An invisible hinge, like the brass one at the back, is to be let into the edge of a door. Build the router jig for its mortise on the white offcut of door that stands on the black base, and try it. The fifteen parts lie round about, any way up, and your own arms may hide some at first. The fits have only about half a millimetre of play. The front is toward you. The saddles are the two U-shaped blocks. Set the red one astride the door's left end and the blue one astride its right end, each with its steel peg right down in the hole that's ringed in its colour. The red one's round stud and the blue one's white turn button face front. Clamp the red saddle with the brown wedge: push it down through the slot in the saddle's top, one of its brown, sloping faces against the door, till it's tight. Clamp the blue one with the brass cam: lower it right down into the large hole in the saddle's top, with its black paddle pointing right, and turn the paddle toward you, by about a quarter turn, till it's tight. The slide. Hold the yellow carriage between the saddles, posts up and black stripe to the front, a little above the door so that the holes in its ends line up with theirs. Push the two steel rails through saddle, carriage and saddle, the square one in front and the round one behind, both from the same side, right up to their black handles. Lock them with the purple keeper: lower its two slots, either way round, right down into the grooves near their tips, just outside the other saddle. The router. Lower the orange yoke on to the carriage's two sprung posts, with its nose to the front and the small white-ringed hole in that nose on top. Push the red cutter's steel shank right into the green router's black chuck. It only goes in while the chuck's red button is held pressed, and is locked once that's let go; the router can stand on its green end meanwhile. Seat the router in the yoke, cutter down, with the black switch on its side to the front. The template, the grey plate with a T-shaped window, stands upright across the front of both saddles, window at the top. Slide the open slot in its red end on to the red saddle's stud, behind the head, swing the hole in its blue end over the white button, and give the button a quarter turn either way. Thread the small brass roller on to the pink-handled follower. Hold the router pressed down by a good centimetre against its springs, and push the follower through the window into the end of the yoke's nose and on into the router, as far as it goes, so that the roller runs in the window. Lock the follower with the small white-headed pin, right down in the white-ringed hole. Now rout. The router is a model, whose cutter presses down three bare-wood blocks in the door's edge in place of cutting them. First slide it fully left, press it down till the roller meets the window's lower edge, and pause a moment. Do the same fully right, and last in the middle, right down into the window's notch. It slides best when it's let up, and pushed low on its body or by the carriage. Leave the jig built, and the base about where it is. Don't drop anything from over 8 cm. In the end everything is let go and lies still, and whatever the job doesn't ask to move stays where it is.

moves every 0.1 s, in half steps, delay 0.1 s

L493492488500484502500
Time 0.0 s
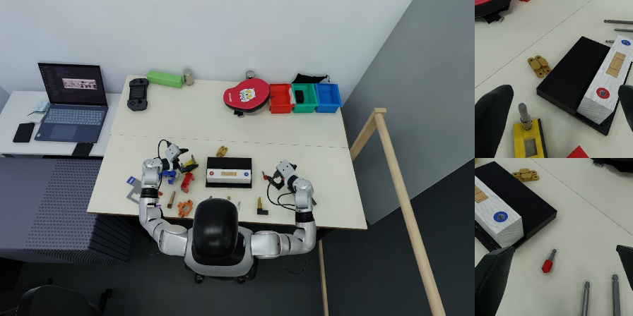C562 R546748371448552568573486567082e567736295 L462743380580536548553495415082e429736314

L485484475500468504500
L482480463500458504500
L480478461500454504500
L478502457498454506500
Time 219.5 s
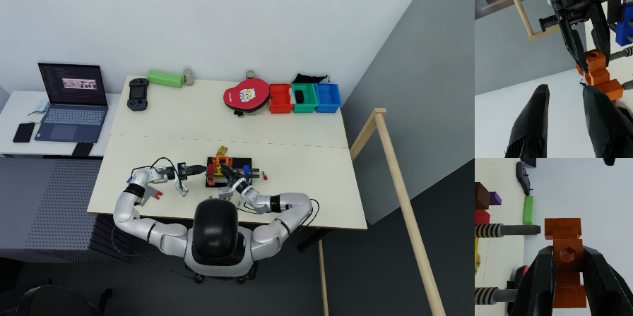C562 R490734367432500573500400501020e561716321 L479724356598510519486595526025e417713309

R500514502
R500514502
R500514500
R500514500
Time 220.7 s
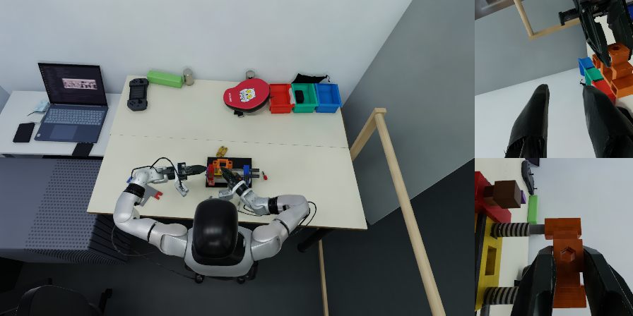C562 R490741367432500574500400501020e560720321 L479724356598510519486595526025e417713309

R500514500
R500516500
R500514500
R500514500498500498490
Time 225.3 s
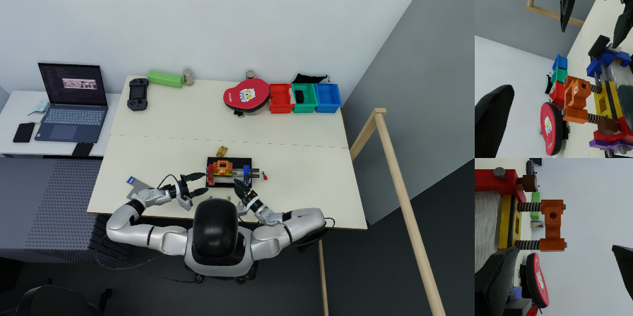C562 R504741351433501574499400500075e570715309 L480733346594501534510595469081e414712299

R498504494 L503524478457488484500
R500502496 L503526478457488486500
L503526476455488486500
L503526476455488486500
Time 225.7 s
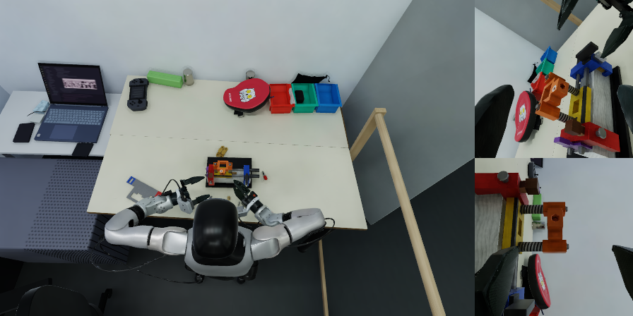C562 R504742350432501573499400501075e570715309 L480736343591502541522583449081e413711297

L503528476455488486500
L503528474455488486500
L503528474453488486500
L503528472453488486500
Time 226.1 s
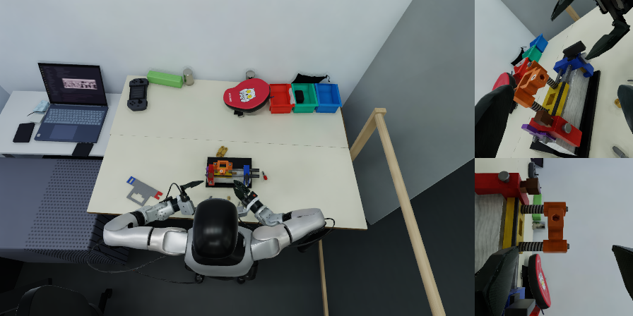C562 R504742350432501573499400501075e570715309 L480740340588506548533566432081e413710295

L503528472453488488500
L505528470453490488500
L505528470453490486500
L505528470453490486500
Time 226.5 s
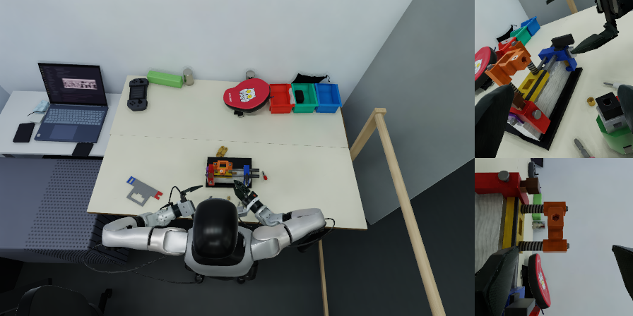C562 R504742350432501574499400501075e570715309 L480744337585512552542544421081e413709294

L505526470455492488500
Re504504492 L505522472462492490500
Re504504490 L505520474467494489500
L505514478478498493500
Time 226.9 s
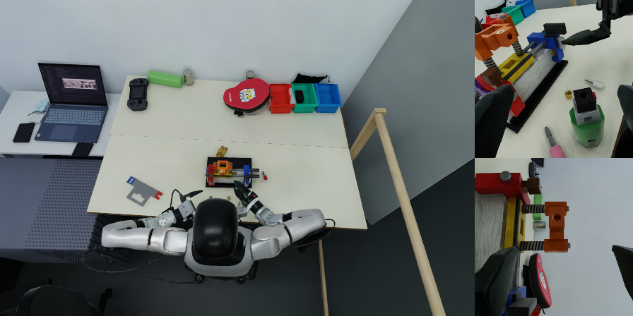C562 R504742350432502574499400502075e571715308 L480747334582519554550522416081e413709293

R498496504 L505512480480498495500
L507514478478498493500
L507516474474496493500
L507516474474496493500
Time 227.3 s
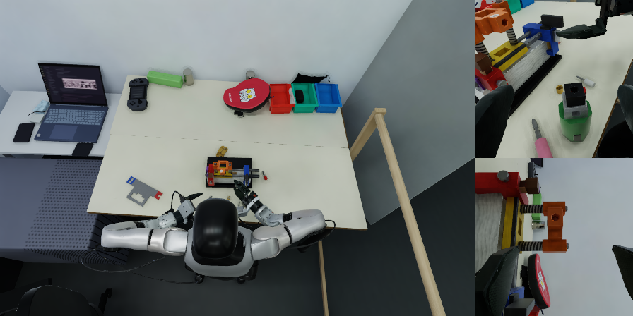C562 R504742351432501573499400501075e571716308 L480749332581522554553512416081e413709292

L507510478482498495500
L505506484490500496500
L505504486494502498500
L505504486494502498500
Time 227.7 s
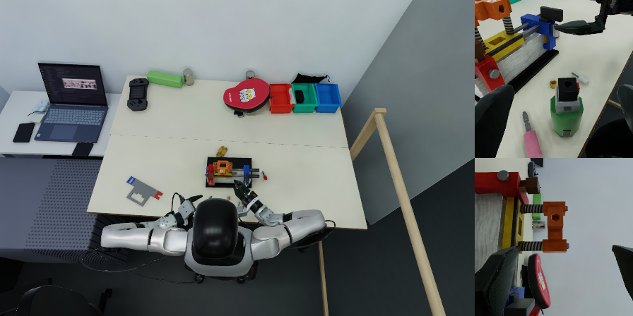C562 R504742351432501574499400501075e571716308 L480750331580524554555505417081e413709292

L505504486494502498500
L505504488494502498500
L504502490
L502502494
L502500496
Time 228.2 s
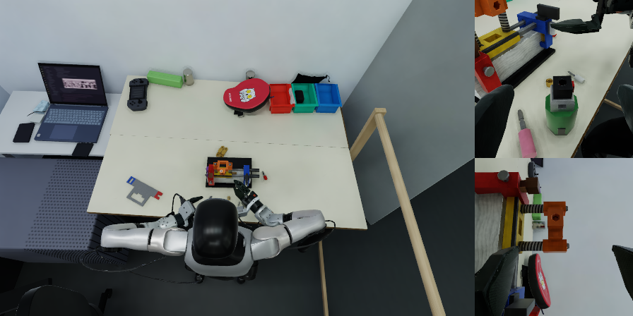C562 R504742351432501574499400501075e571716308 L480751330581525553555502416081e413709292

hold
hold
hold
hold
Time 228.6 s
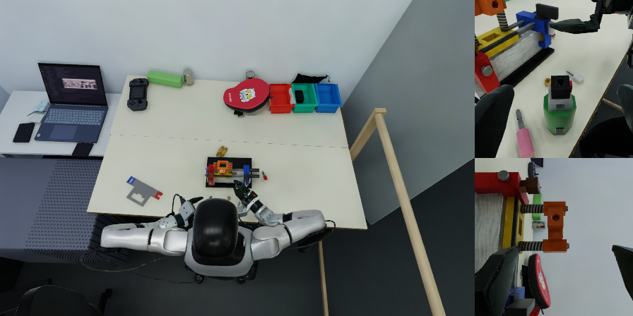C562 R504742351432501574499400501075e571716308 L480751330581525553554502416081e413709292

L510510508500500500460
L519520513500500500460
L521524517502500500467
L513522517502500502485
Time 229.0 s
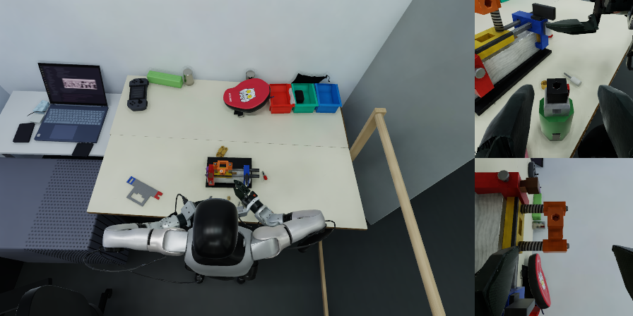C562 R504742351432501574499400501075e571716308 L483752330582524552554500416044e413713293

L511516516502498502494
L507510512
L507508512
L507508512
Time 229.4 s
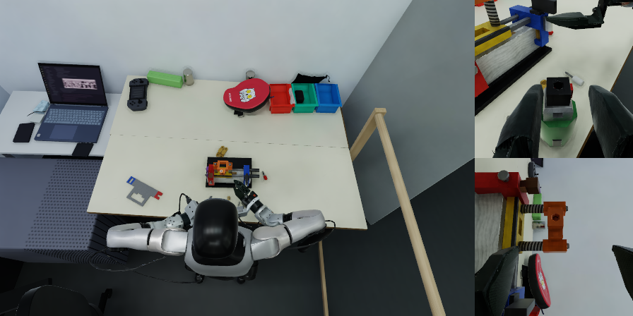C562 R504742351432501574499400501075e571716308 L485755332582524552554500416034e413718294

L509510514
L509510514
L507506512
L502502508
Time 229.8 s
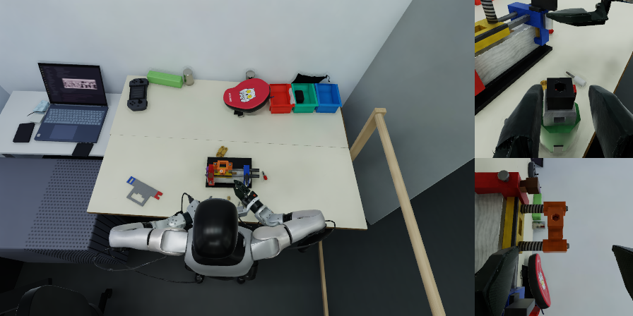C562 R504742351432501574499400501075e571716308 L487757333582524552554500416034e414721295

L498498506
L498498506
L500496506
L500496506
L500496504
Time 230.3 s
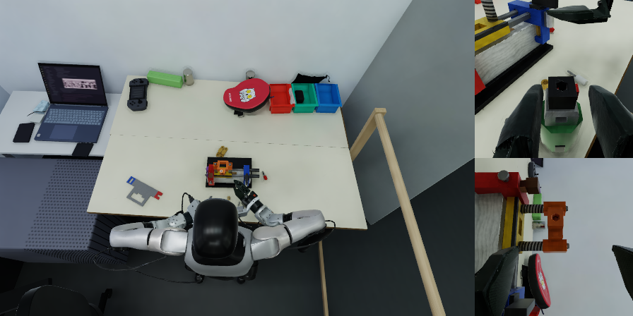C562 R504742351432501574499400501075e571716308 L487758334581525553554501416034e414721295

hold
hold
L500498502500500500466
L500500500500500500466
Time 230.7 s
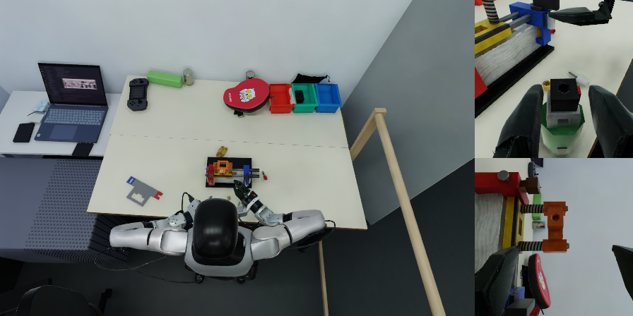C562 R504742351432501574499400501075e571716307 L487757334581525553554502416027e414721295

L500500500500500500480
L502500498500502500481
L502500498500502500481
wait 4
R518510497500500500507
R538520494500500500507
R548528498488510505500
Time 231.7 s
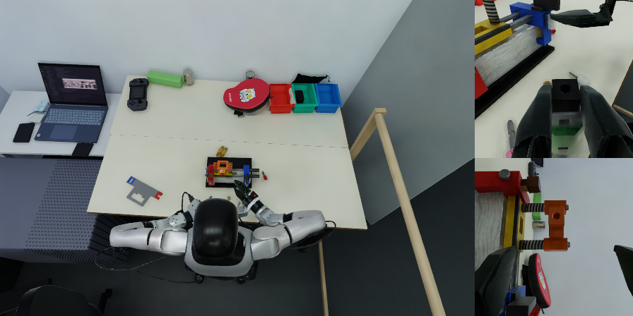C562 R504742351432501573499400501078e571716307 L487757334581525553554502416020e414721295

R546528504476518511500
R542526508469526517500
R542522510469530519500
R538522508469530519500
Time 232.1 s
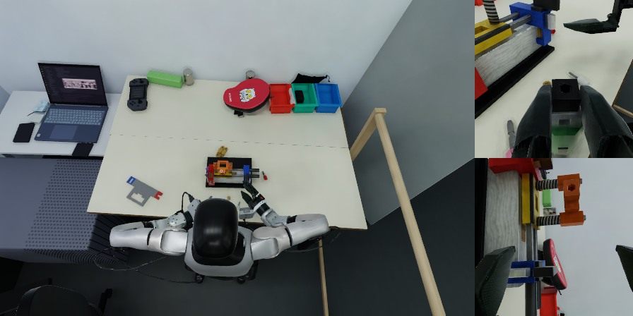C562 R512747351438506578504401511081e573714304 L487757334581525553554502416020e414721295

R538520508467530521500
R536520508467528521500
R536520506467528521500
R534520506469528523500
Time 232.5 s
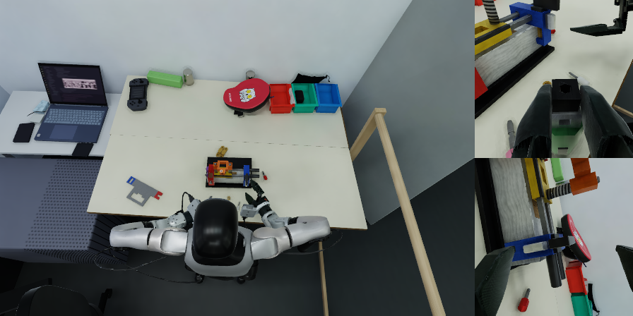C562 R519751352452516586520406529081e573713301 L487757334581525553554502416020e414721295

R534520504467528523500
R534520504467528525500
R532520505467526525500
R530522503467526525500
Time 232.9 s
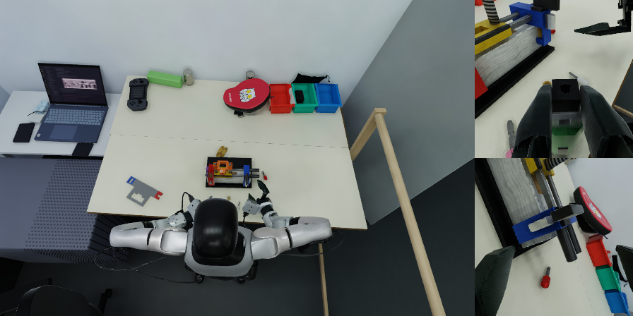C562 R525754353463527589538417540081e574712300 L487757334581525553554502416020e414721295

R530520505467526525500
R530522505467526527500
R528520505469526527500
R526518507471526529500
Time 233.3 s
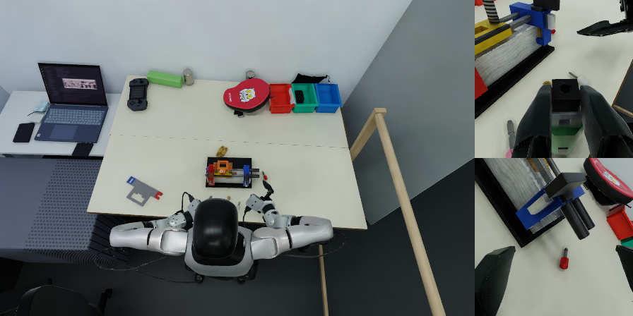C562 R530758354471538588556432548081e574710299 L487757334581525553554502416020e414721295

R524518505469526529500
R524516507471524529500
R522514509471524531500
R523512511473524531500
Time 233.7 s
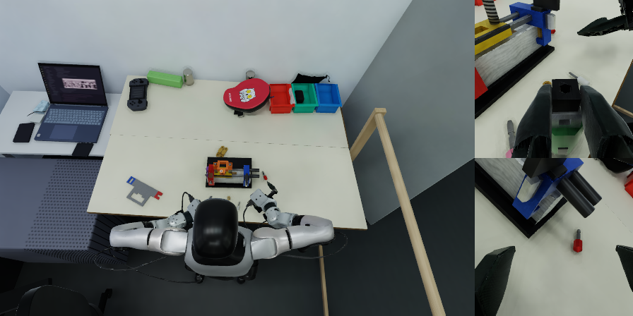C562 R533761355475549584572452550081e575709298 L487757334581525553554502416020e414721295

R521510511473526531500
R521510513475526533500
R519508513475526533500
R521506515477526533500
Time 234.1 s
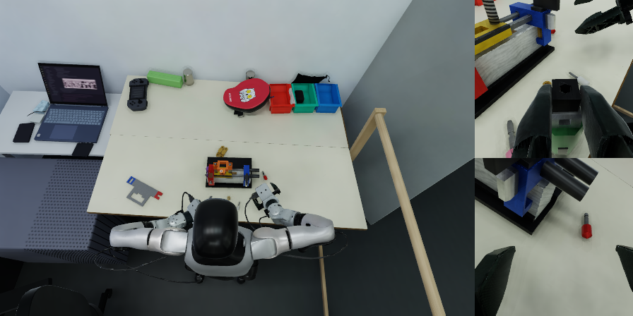C562 R535764356475557578586475545081e575708298 L487757334581525553554502416020e414721295

R519502517478526535500
R525508533485520527500
R528512543491514518500
R528514547494510510500
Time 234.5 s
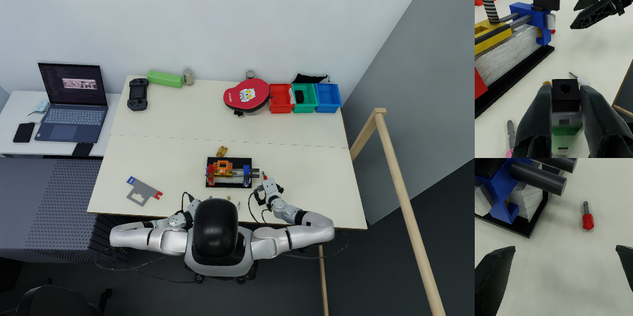C562 R538766359474562574593495537081e574707298 L487757334581525553554502416020e414721295

R523508533496508506500
R521506527498506502500e498516504
R519506525e498516502
R515504527
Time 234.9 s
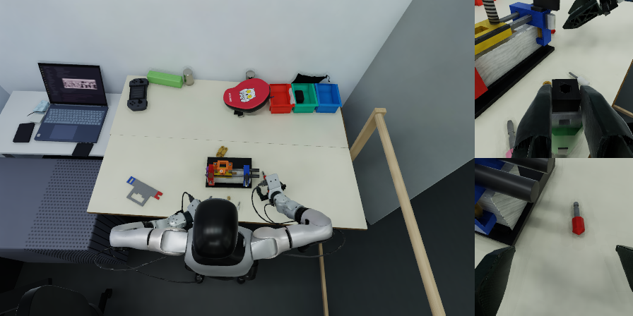C562 R541769363473563573594500534081e574710300 L487757334581525553554502416020e414721295

R515498529
R515500523
R515498523
R515500523
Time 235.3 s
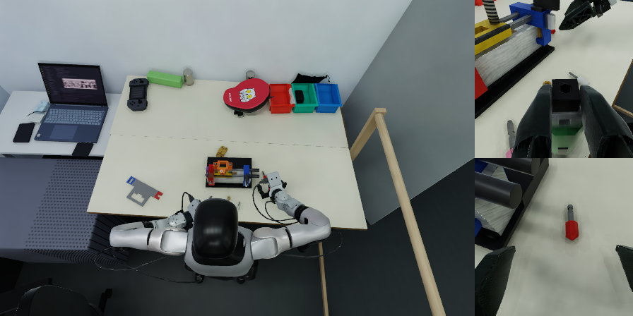C562 R542771366473563573594500534081e574712301 L487757334581525553554502416020e414721295

R513498521
R511496516
R509492512
R506492510
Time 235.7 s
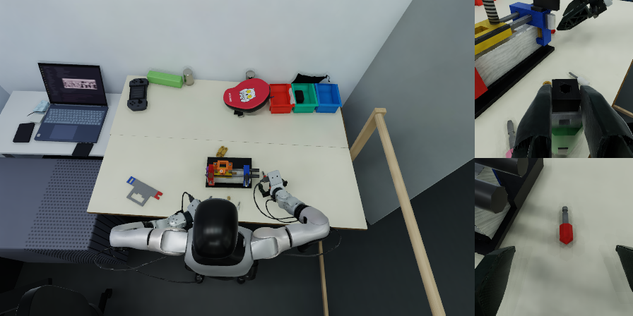C562 R543772368474563573594500534081e573713302 L487757334581525553554502416020e414721295

R506492510
R506492510
R504494506
R502496504
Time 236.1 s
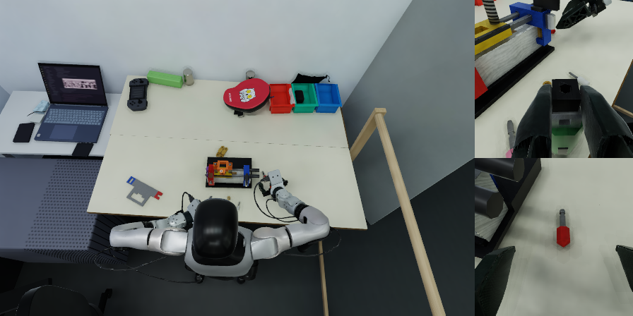C562 R544771369474563573594499534081e573713303 L487757334581525553554502416020e414721295

R502498502
hold
hold
hold
R498512510502502500460
